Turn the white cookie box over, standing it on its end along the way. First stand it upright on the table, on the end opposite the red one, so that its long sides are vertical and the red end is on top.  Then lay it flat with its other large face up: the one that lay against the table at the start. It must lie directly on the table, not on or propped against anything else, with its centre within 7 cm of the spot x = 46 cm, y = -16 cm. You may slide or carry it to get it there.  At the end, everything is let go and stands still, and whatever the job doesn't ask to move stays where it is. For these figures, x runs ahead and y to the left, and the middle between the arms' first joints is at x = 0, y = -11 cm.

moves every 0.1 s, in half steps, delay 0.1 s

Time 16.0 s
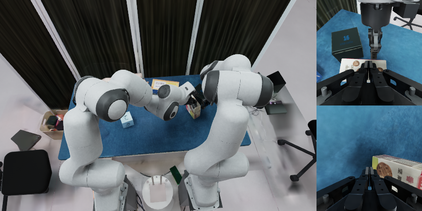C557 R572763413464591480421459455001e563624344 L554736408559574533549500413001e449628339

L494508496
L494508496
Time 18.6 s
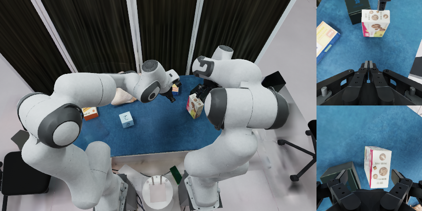C557 R565733415487599491415484450085e559613317 L516716398532594515547498412001e419615312

R459504489513506485500 L447532468495494521499
R462502492512506488500 L451532473496494520499
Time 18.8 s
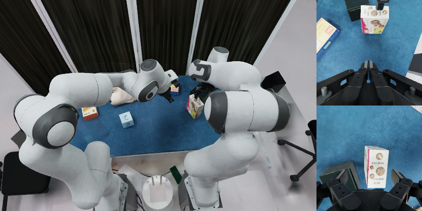C557 R562733414491599493414489450085e559613314 L514716397530594513546497411001e417615312

R473500495509506491500 L457534476497494517499
R479500497507506492500 L463534478497494517499
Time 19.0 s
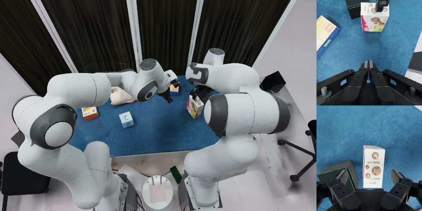C557 R560733413494600495414492449085e558612313 L513716396529595513546497411001e416615311

R481502498507506492500 L465534479499494516499
R479504497509506491500 L468534480499494516499
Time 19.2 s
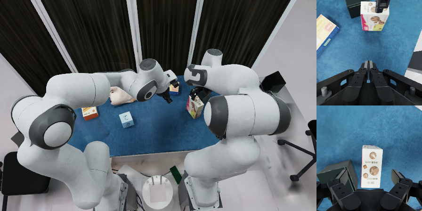C557 R560733413496600495414494449085e558612312 L512716396529595512546497411001e416615311

R476504496509506491500 L469534482499494516499
R477504494509506491500 L469534482499494516499
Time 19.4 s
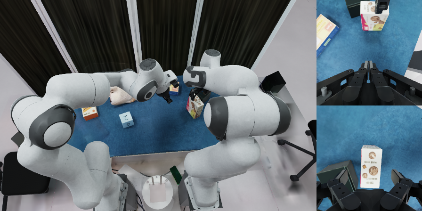C557 R559734413498600496414496449085e558612311 L512717396528595512546498411001e416615311

R480500496506506495500 L473528486499494512499
R487498500505506497500 L480520492500494509499
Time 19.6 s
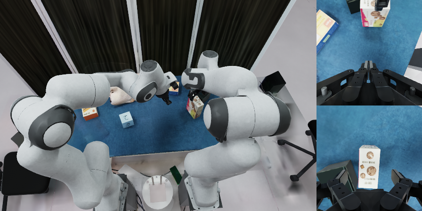C557 R557734412500600497414498449085e557612310 L510719394525596512547499412001e416615311

R492498502506506499500 L490510498500496504499
R493500504506506499500 L496504502
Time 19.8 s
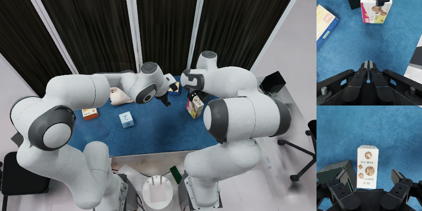C557 R557734412500600497414498449085e557612310 L508720393523597512549499413001e416615310

R493500504506506499500 L500500504
R494500501 L502498504
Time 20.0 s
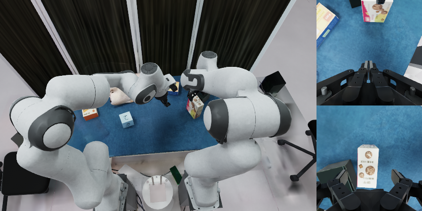C557 R557734412500600499413499450085e557612310 L508720393523597512549500413001e416615310

R494500501 L502498504
L502498504
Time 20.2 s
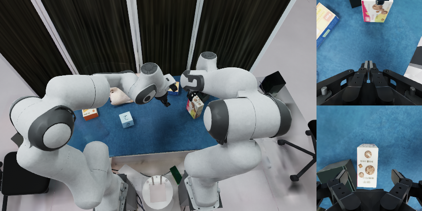C557 R556734412500600500413500451085e557612309 L508720393523597512549500413001e416615310

L502498504
L502498504
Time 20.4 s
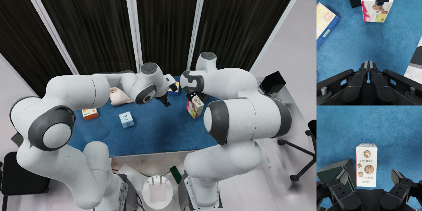C557 R556734412500600500413500452085e557612309 L508720393523597512549500413001e416615310

L502498504
L502498504
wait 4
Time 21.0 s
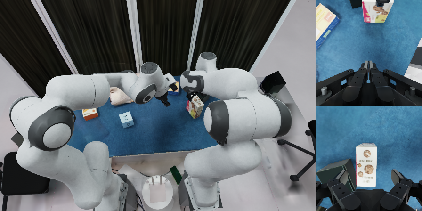C557 R556734412500600500413500452085e557612309 L508720394523597512549500413001e416615310

hold
R507528505
R512558510498504501500
R512580510
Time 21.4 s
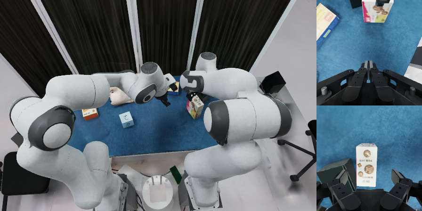C557 R556735412500600501413501452085e557612310 L508720394523597512549500413001e416615310

R512592510496506500500
R512588510496506500500
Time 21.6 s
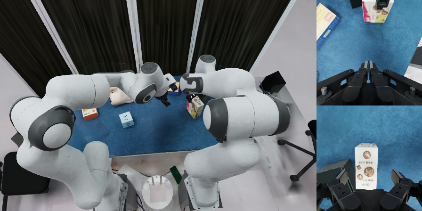C557 R556740412500600501412501452085e557613313 L508720394523597512549500413001e416615310

R512568510496506500500
R511544508498504501460
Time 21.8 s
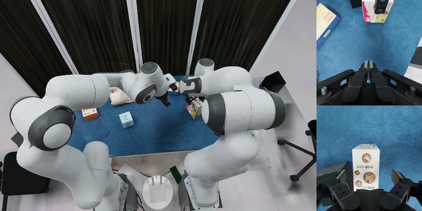C557 R556746412500600500412501453085e557613317 L508720394523597512549500413001e416615310

R509522509498504501460
R509510509498504501460
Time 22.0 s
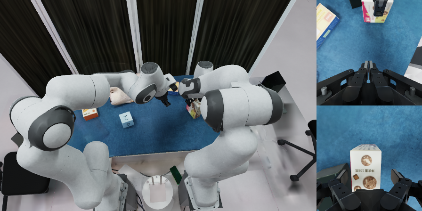C557 R556748412501600500412501453069e557614320 L508720394523597512549500413001e416615310

R508506507498504501460
R508506507498502501460
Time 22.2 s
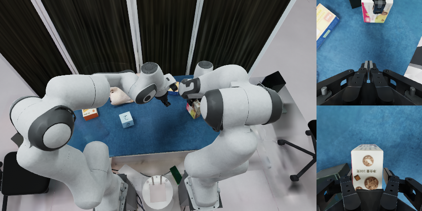C557 R556748412501600500411501453043e557614320 L508720394523597512549500413001e416615310

R508506507498502501460
R510508506498502501460
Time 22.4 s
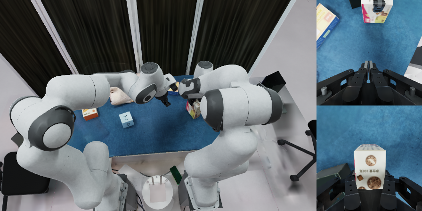C557 R556748413501600500411501454040e557614320 L508720394523597512549500413001e416615310

R510508506498502501460
R510508506498502501460
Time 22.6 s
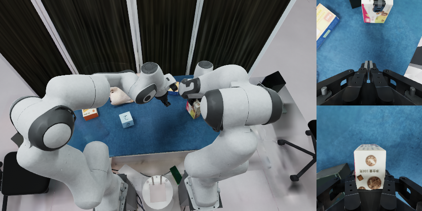C557 R557748413501600500411501454040e557614320 L508720394523597512549500413001e416615310

R508508507
R505506506
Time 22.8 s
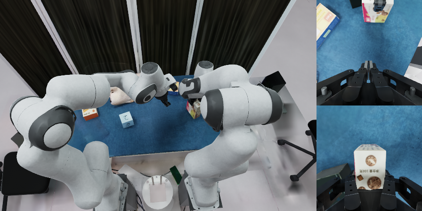C557 R557748413501600500411501454040e557614320 L508720394522597512549500413001e416615310

R504506505
R504506505
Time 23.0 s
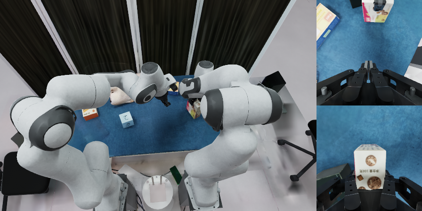C557 R557748413501600500411500454040e557614320 L508720394522597512549500413001e416615310

R502496504
R502486504
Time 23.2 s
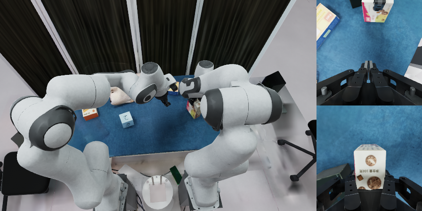C557 R557748413501600500411500455040e557614320 L508720394522597512549500413001e416615310

R499468503
R494450501
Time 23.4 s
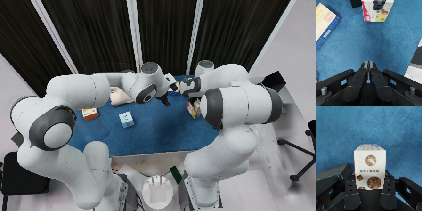C557 R558748414501600500411500455040e557614321 L508720394522597512549500413001e416615310

R488452499
R487458495
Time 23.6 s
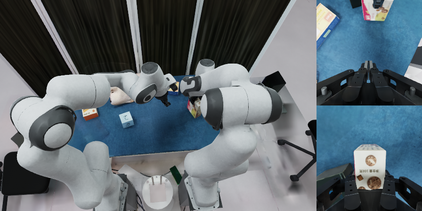C557 R559746415501600499410500456040e557614321 L508720394522597512549500413001e416615310

R486466489
R486470485
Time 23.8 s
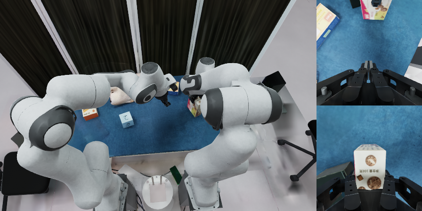C557 R559746415501600499410500456040e557614321 L508720394522597512549500413001e416615310

R486472485
R487472486
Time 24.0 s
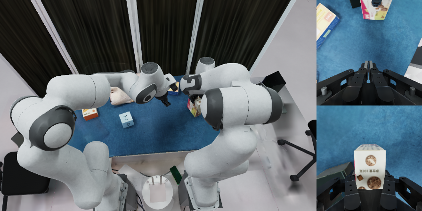C557 R558745415500600498410500455040e557614320 L508720394522597512549500413001e416615310

R488478488
R488488490
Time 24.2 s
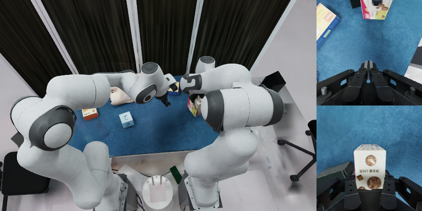C557 R558743415500600499411500455040e557613318 L508720394522597512549500413001e416615310

R493498490
R497504495
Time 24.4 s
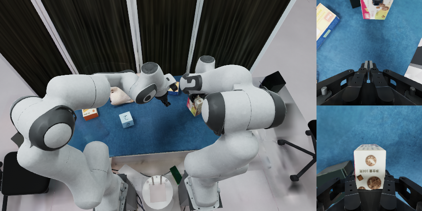C557 R557741413500600499411500454040e557613316 L508720394522597512549500413001e416615310

R500506500
R500506504
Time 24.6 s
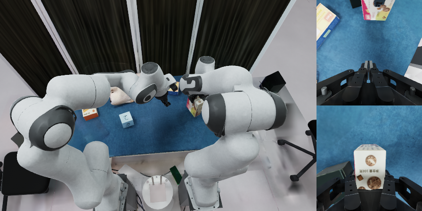C557 R557741413500600499411500454040e557613315 L508720394522597512549500413001e416615310

R501504506
R501504506
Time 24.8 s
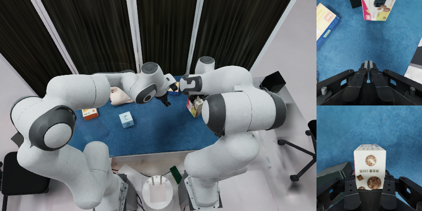C557 R557741413500600499411500454040e557613315 L508720394522597512549500413001e416615310

R501504506
R501504506
R501504506
R501504506
R501504506
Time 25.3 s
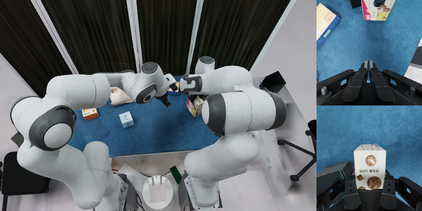C557 R557741413500600499411500454040e557613315 L508720394522597512549500413001e416615310

R500504504
R502504504
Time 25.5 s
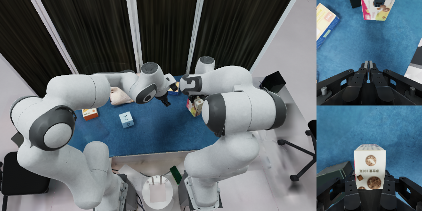C557 R557742413500600500411500454040e557613315 L508720394522597512549500413001e416615310

R502502504
hold
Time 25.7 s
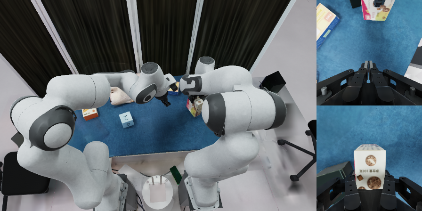C557 R557742413500600499411500454040e557613316 L508720394522597512549500413001e416615310

R502498504
R487494504497500508490 L479500499
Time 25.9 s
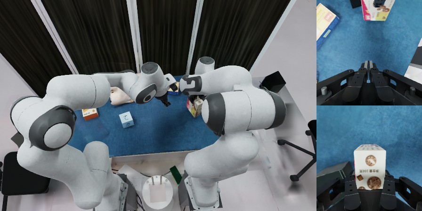C557 R557742413500600499411500454040e557613316 L508720394522597512549500413001e416615310

R471490505494502514490 L458500496
R451488504489500523490 L430500494
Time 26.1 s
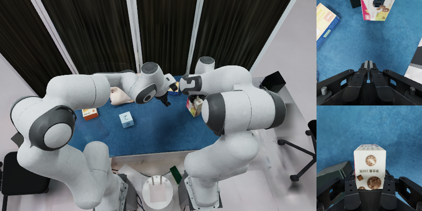C557 R556742414498600499410498456040e557613316 L508720394522597513549500413001e416615310

R436486502485498528490 L405500489
R434486501486498529490 L400496478
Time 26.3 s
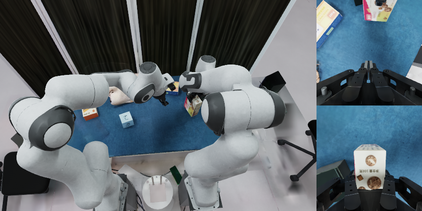C557 R551741414491600497410490457040e557613317 L502722396520597514550502414001e414615309

R430492503484498530490 L398490470499504494499
R428496502485498532490 L400484464499506494499
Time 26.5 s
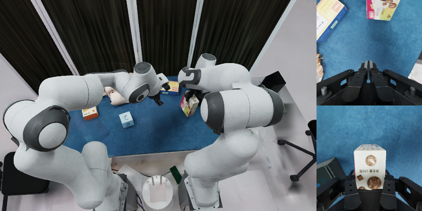C557 R546740414483598494411482458040e556613319 L494722396519597513551502414001e409616308

R429500501484498530490 L406484464499506494499
R425504501484496530490 L405484465501506493499
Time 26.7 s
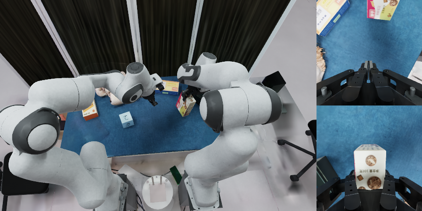C557 R541740414476596490412474460040e556614321 L487722396519597513552501414001e403618305

R420504501483496533490 L405486465501508493499
R422504500485496532490 L408488467502508495499
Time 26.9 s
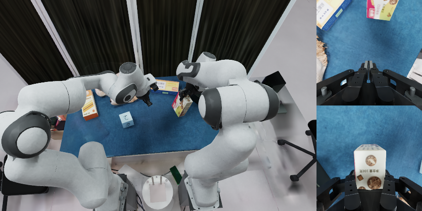C557 R536740414468594487414466462040e555615324 L480722395520597512552500414001e397620302

R420506501485498532490 L407488465502508495499
R419506502485498534490 L406488468504506494499
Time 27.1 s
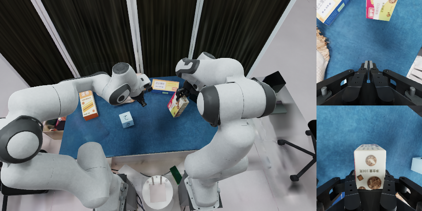C557 R530741414461591484417458464040e555616327 L473722394520597512551500414001e392622298

R420506501486496531490 L409488469505506496499
R420508499485496534490 L407490470505506496499
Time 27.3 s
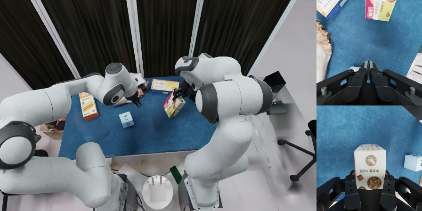C557 R524742415454587481420450466040e554617330 L466722393520597512551500414001e388624294

R418510500485496534490 L405490471505506496499
R421508499485498534490 L411490473504506494499
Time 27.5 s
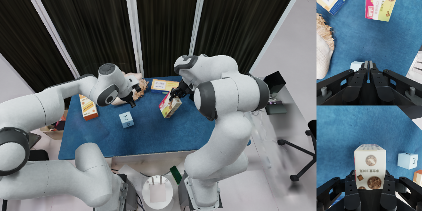C557 R519743414447582478424443468040e553618334 L459721393520597512551500414001e385627289

R418520500486498536490 L422492474504506494499
R415530499485498538490 L434492475505506496499
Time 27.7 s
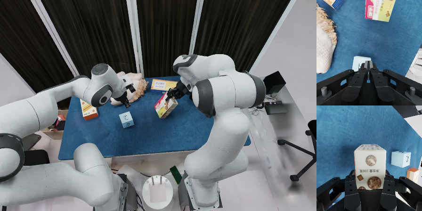C557 R513745414441577475429436471040e553620338 L453721392521597511551499414001e382629285

R427530500487498533490 L452492475505506496499
R436536500488498530490 L472494478505506497499
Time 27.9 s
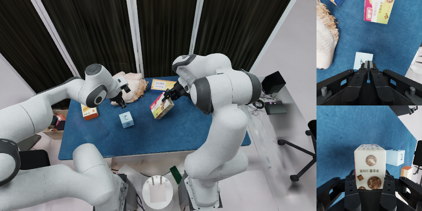C557 R507748414435571473434430474040e552622342 L448721391521597511551499414001e381631282

R445538502489498528490 L486494480505506497499
R462528503494498523490 L494496483504506500499
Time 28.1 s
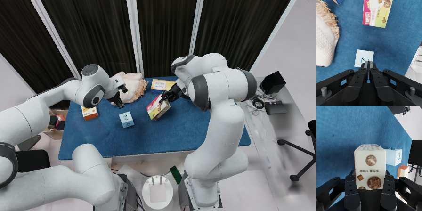C557 R503752414431567471437426477040e551625347 L447721391522597511551498414001e380632281

R478520504497496517490 L497496484504506500499
R488508504499496512490 L495496485504506500499e474528479
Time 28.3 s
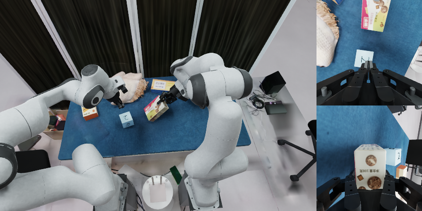C557 R501754414429564470440423478040e551627350 L447721391522597511551498414001e380632281

R492506502502498508490 L495494485504506500499e474528479
R491504500503498505540 L497494486504504498499
